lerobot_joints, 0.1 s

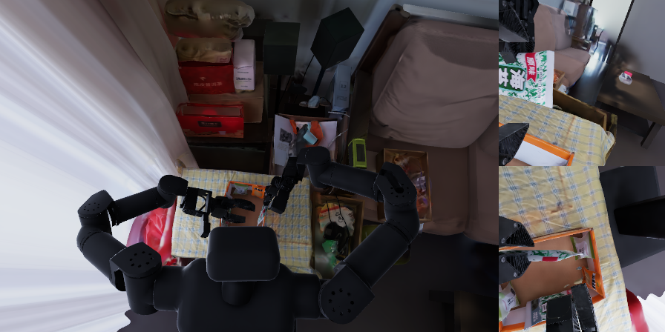R joints -95 -46 120 -107 -5 -18 57, 305 -78 212, -28 24 -93, 32 94 15, 8. L joints -49 54 -88 -101 -33 -37 0, 260 -20 208, -9 -93 -35, -31 36 -88, 95. Camera 38 -21 1417, 33 2 -94, 7 -100 0
{"right_j1.pos": -95.0, "right_j2.pos": -45.6, "right_j3.pos": 119.6, "right_j4.pos": -107.5, "right_j5.pos": -4.9, "right_j6.pos": -17.8, "right_j7.pos": 56.6, "right_grip.pos": 8, "left_j1.pos": -48.8, "left_j2.pos": 54.2, "left_j3.pos": -88.0, "left_j4.pos": -100.5, "left_j5.pos": -33.2, "left_j6.pos": -37.3, "left_j7.pos": -0.5, "left_grip.pos": 88}

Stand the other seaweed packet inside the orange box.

{"right_j1.pos": -96.8, "right_j2.pos": -39.8, "right_j3.pos": 120.0, "right_j4.pos": -113.3, "right_j5.pos": -0.6, "right_j6.pos": -7.7, "right_j7.pos": 59.4, "right_grip.pos": 5, "left_j1.pos": -49.9, "left_j2.pos": 67.2, "left_j3.pos": -87.5, "left_j4.pos": -113.6, "left_j5.pos": -31.6, "left_j6.pos": -30.4, "left_j7.pos": -11.0, "left_grip.pos": 88}
